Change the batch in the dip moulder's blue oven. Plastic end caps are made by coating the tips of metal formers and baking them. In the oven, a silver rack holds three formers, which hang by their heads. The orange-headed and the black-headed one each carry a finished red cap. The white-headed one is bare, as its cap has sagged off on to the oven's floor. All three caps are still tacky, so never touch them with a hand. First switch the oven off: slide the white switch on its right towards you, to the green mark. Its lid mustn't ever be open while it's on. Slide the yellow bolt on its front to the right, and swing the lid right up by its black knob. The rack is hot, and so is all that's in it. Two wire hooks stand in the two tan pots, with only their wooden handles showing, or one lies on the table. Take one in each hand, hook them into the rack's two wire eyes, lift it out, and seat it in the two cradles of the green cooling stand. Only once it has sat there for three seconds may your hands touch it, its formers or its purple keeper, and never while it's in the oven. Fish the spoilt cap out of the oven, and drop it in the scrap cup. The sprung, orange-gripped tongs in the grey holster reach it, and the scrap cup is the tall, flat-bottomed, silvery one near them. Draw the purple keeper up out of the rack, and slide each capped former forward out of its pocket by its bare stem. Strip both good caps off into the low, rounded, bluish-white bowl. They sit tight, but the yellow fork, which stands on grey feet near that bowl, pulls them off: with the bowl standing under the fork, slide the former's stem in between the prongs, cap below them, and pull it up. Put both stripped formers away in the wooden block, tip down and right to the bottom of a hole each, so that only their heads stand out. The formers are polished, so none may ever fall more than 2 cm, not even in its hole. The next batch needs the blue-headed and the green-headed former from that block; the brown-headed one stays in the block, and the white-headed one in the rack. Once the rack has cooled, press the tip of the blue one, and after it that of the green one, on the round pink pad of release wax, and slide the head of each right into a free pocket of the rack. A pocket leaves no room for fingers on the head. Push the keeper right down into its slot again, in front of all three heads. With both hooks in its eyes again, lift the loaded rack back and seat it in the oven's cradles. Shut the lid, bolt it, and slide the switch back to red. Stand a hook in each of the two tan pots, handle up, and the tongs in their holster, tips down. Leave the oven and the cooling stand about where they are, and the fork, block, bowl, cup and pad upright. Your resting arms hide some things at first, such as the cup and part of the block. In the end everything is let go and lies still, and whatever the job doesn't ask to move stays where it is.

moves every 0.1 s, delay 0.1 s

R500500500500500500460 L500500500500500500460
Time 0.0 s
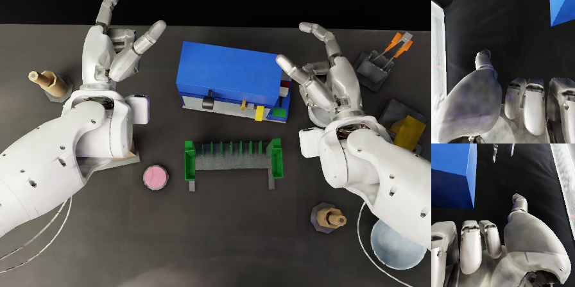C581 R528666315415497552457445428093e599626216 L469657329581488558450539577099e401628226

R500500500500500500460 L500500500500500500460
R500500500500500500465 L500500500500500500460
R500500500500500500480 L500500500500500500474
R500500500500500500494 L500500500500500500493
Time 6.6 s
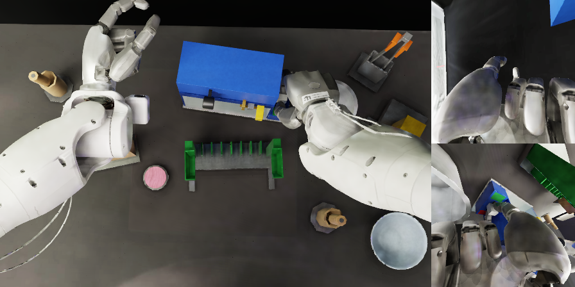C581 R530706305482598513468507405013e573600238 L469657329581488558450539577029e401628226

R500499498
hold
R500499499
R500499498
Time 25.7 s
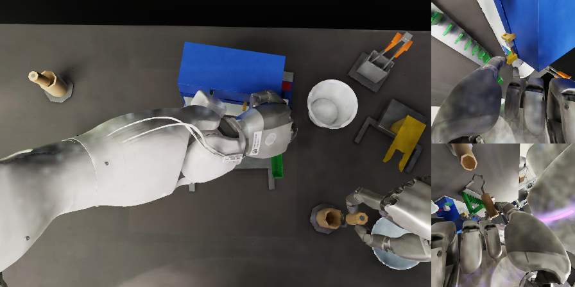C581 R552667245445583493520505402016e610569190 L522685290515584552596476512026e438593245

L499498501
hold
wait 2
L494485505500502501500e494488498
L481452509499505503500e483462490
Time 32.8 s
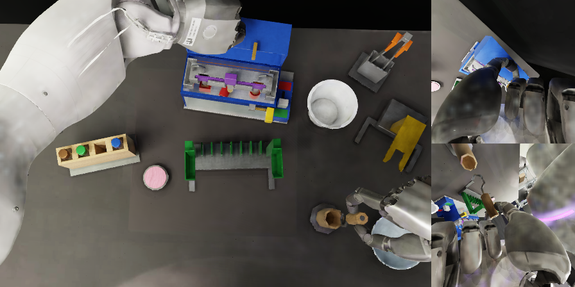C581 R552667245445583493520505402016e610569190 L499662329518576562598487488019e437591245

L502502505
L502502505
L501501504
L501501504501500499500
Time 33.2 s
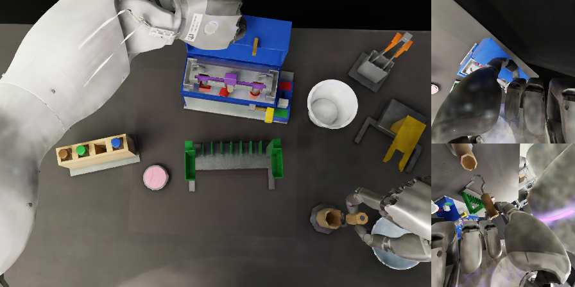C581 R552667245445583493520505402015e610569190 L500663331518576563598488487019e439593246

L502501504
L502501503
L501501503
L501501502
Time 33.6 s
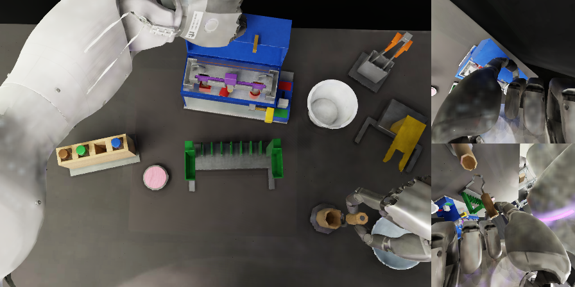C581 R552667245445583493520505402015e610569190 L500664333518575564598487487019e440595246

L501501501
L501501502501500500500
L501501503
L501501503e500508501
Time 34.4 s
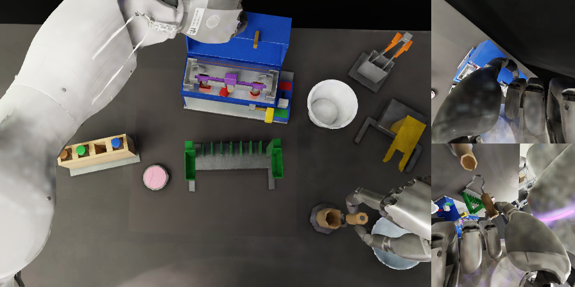C581 R552667245445583493520505402015e610569190 L500665335518574565598488487019e441599246

L501501502
hold
hold
hold
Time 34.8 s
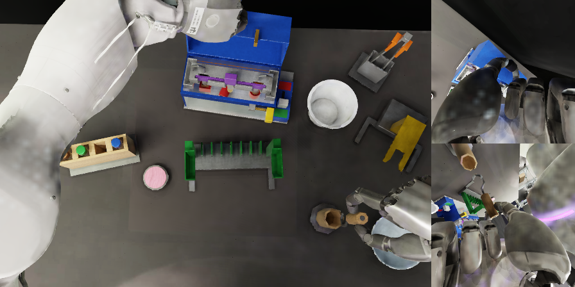C581 R552667245445583493520505402015e610569190 L500665335518574565598487487018e442600246

hold
L501499499500500500521
L501499499500500500521
L499495498500500501510
L498489497
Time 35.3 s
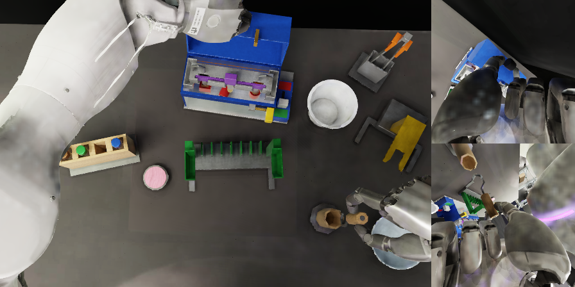C581 R552667245445583493520505402015e610569190 L501664335519574565598487487034e441598246

L497488498
L497489497
L498488496
L498491498
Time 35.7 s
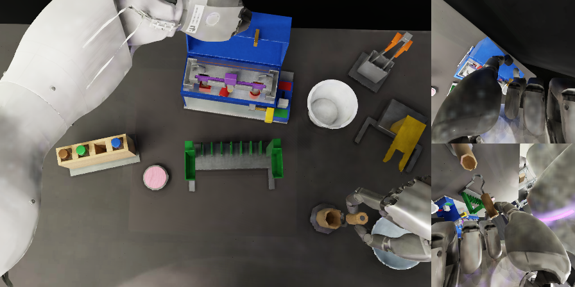C581 R552667245445583493520505402015e610569190 L501659333518574565598487487034e439594246

L498490500
L499487500
L499486500
L499487500
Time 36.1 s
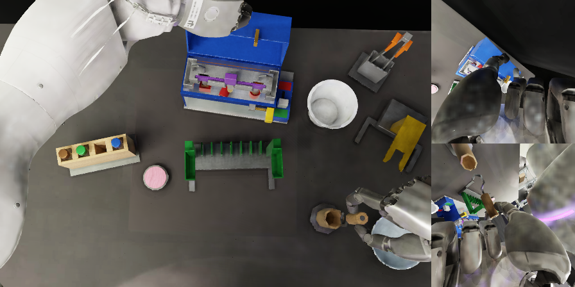C581 R552667245445583493520505402015e610569190 L500654333518574565598487487034e437590245

L499489500
L499489500
L499487500
L499486500
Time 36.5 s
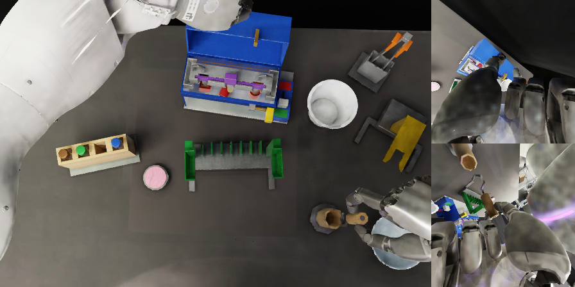C581 R552667245445583493520505402015e610569190 L500649333518574565598487487034e437588245

L499487500
L499494499
L500499499
hold
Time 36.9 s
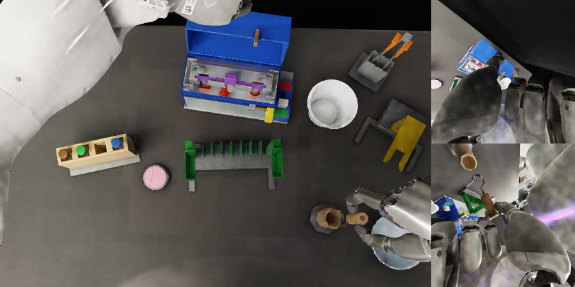C581 R552667245445583493520505402015e610569190 L500646333518574565598487487034e435586244

hold
L497503500499498498500e496502500
L490510500494492491500e487510501
L480520501486484483500e475520500
L468528502480477477500e466529498
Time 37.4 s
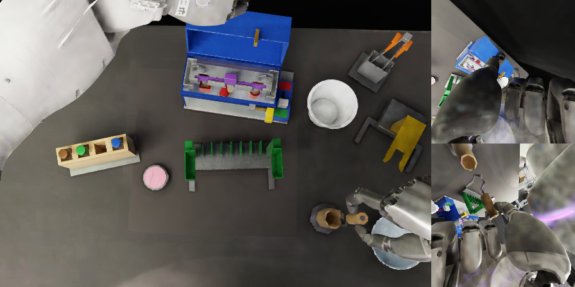C581 R552667245445583493520505402015e610569190 L496650333521577560596472502034e429591243

L454534501476470473500e456534492
L439538500473465471500e450536485
L425541498472462471500e448537477
L414541493471461472500e447535469
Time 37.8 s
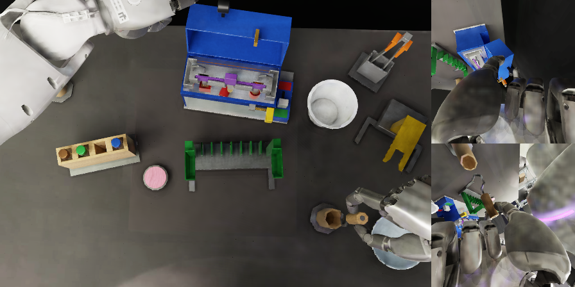C581 R552667245445583493520505402015e610569190 L471665334533585540560448561034e410605237

L406539485471461474500e449530462
L404535478473464477500e453522458
L408528474477468480500e460515457
L418521471480472484500e467508459
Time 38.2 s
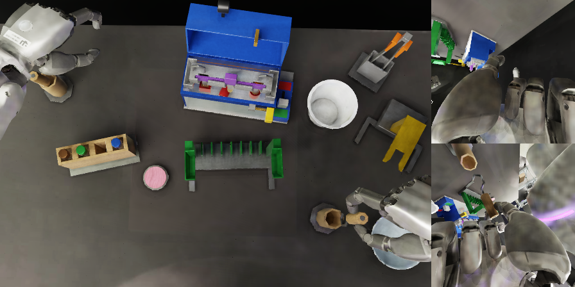C581 R552667245445583493520505402015e610569190 L431680325546584527498470595035e391615221

L433513472484478487500e474502464
L451507478490484491500e482499473
L471504486494491495500e490498484
L490501494497497498500e496499494
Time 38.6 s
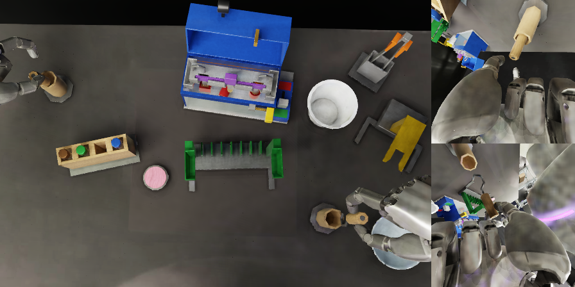C581 R552667245445583493520505402015e610569190 L409684316552581525471489595035e382617209

hold
hold
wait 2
L501505498504500497505
L501509496508500495505
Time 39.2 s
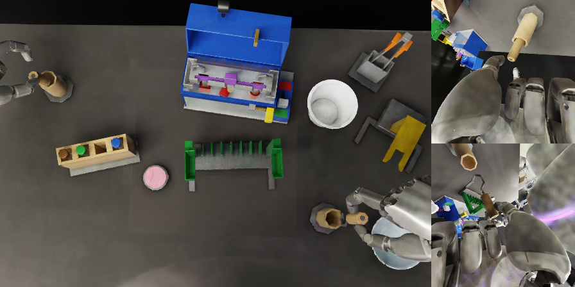C581 R552667245445583493520505402015e610569190 L408685315554580527470488595037e382618208

L502510496506500496495
L502510498503500497494
L502508500
L502506501
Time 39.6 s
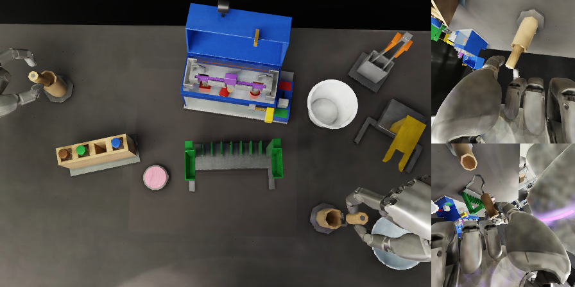C581 R552667245445583493520505402015e610569190 L409689314557576532469484594034e383620208

L501505501
L501504501
L501502501
L501501500
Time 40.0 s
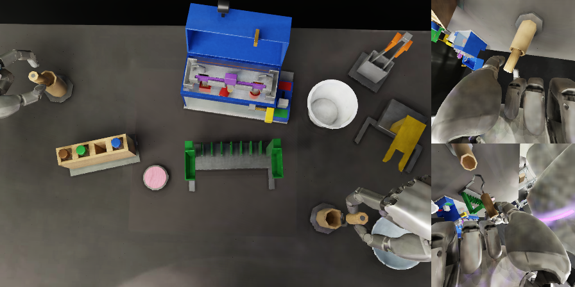C581 R552667245445583493520505402015e610569190 L409691314557576532469484594034e384622209

L501501500500500500466
L501500500500501500466
L501500500500501500485
L501500500500500500485
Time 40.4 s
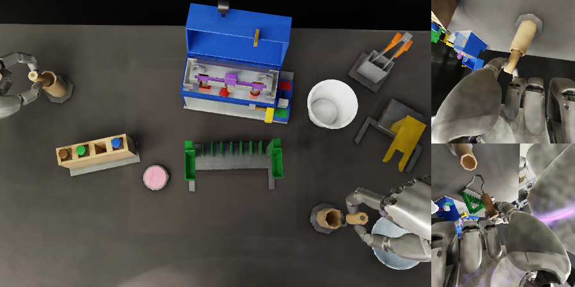C581 R552667245445583493520505402015e610569190 L409691314557576532470484594017e384622209

L500500500500500500485
L500494501499500501490
L501488502498500501490
L500486502497500501490
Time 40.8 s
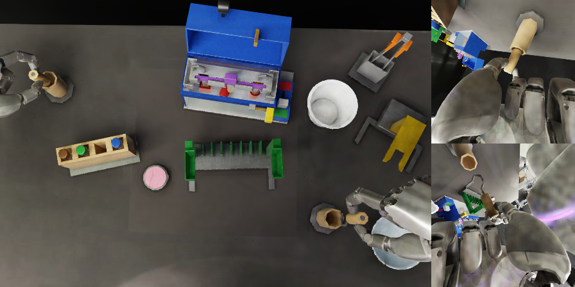C581 R552667245445583493520505402015e610569190 L409689315557576530470485594017e383620209

L500489501
L500489501498500501490
L500487502497500501490
L500486502497500501490
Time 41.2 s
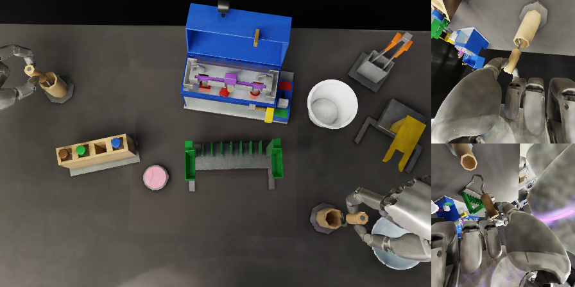C581 R552667245445583493520505402015e610569190 L410684315556578527470489595017e382617208

L500486502497500501490
L499491501
L500491501499500501490
L500488501
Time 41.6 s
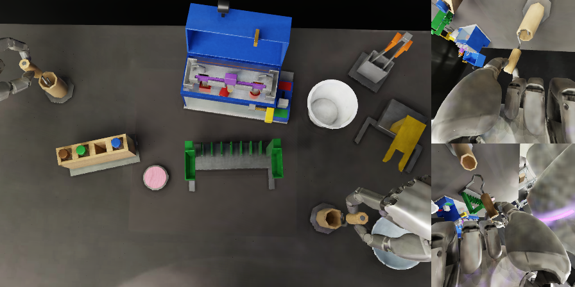C581 R552667245445583493520505402015e610569190 L410679316555580524471491595017e381615207

L500486502498500501490
L500487502
L500486501498500501490
L500488501
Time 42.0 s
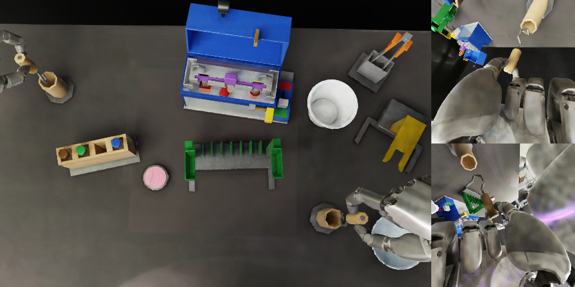C581 R552667245445583493520505402015e610569190 L410673316554581522471494595017e380613207

L500488501
L499487500
L499486500
L500489500
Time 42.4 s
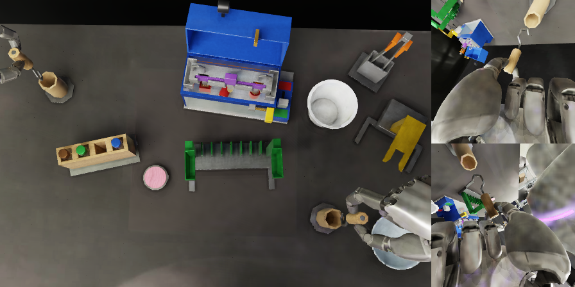C581 R552667245445583493520505402015e610569190 L410668316554582522471494595017e379611206

L499495500
hold
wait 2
R501500503e500501502
R504501511500500498490e498500506
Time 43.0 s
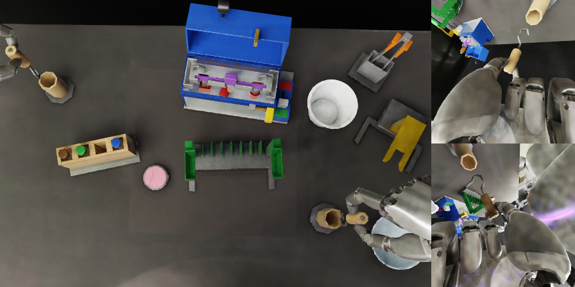C581 R553667245445583493521505402015e610569191 L410667316554582522471494595017e379611205

R508501522500500495490e494498513
R509501532500499493490e491498520
R505499540501499493490e489499525
R498497547501499494490e486501529
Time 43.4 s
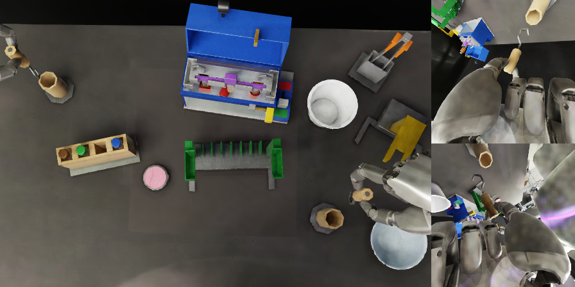C581 R555667259452588493522505403015e606569199 L410666316554582522471494595017e379611205

R489495551501498495490e484505532
R478492553502498498490e482508534
R467490552502498501490e481511534
R458489547501498503490e481515533
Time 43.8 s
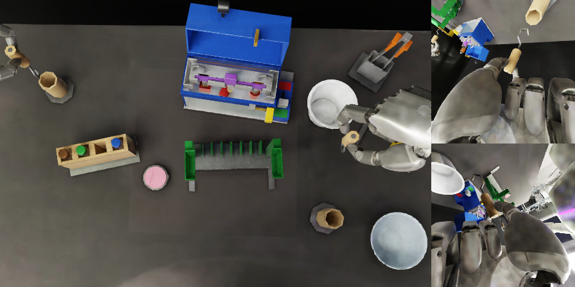C581 R546663282456589495525507403015e599573212 L410666316554582522471494595017e379611205

R453489542500498505490e481517530
R452489536499498507490e481519527
R454489527498499508490e483518522
R461490520498500507490e486516517
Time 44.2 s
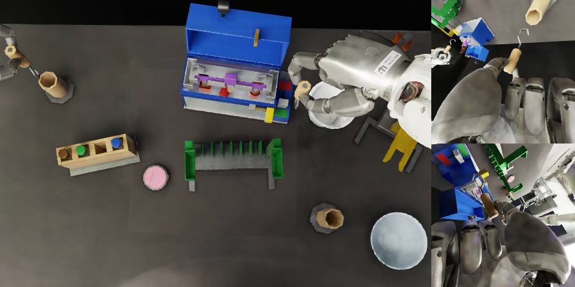C581 R526658298447584493526508404015e591579224 L410666316554582522471494595017e379611205

R471493514499500506490e490512512
R483495508499500504490e494508507
R494498503e498503502
hold
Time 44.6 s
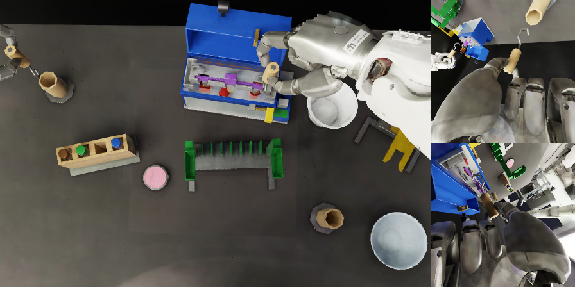C581 R517656302442581492526508404015e588583228 L410666316554582522471494595017e379611205

hold
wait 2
L519498502500504500490e503501507
L566493506501516499490e513504523
L617487503503530499490e526506541
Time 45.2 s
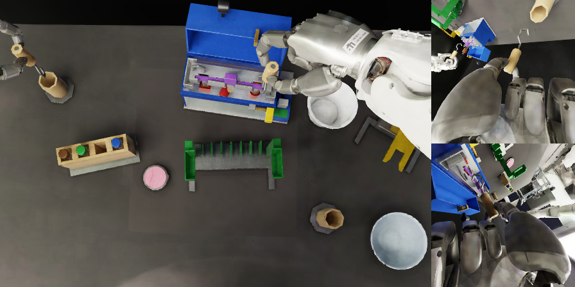C581 R517656302442581492525508404015e588584228 L423665318556581516481494598017e383611211

L644480491504538499490e536504549
L642477476504539500490e541501547
L617479469505533501490e538498538
L571486476503520501490e526497523
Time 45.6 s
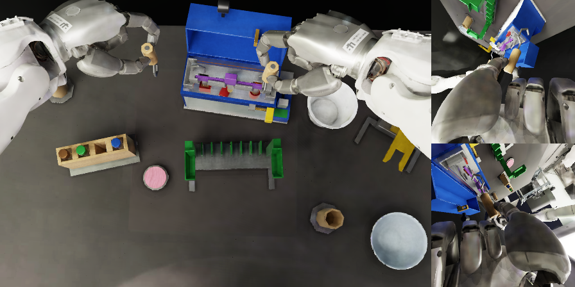C581 R517656302442581492525508404015e588584228 L481656310557581490535487593017e395612227

L526495490501507501490e510499508
L505500499
L500500500
hold
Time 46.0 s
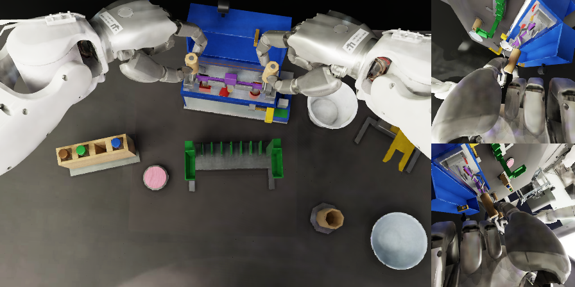C581 R517656302442581492525508404015e587584228 L487655307556582487541486590017e400612231

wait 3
R499506500500498499490 L501506501500502500490
R499512499500496499490 L501512501500504501490
R499510499500497499490 L501510500500503501490
R500505504 L502504505
R501502508e502512502 L504502509
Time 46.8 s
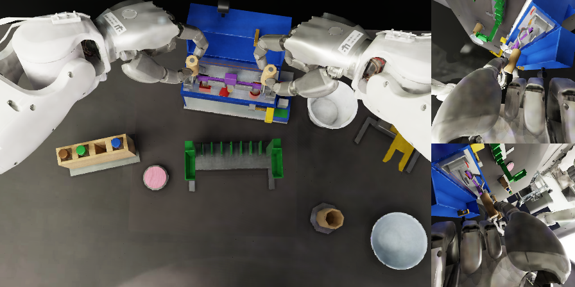C581 R517659303443582490529508405015e586586230 L487658309554583485544487589017e402613233

R501502508e503514501 L504502508500501500490
R503501508 L503501506
R502499507 L503499506
R501499506 L503499506
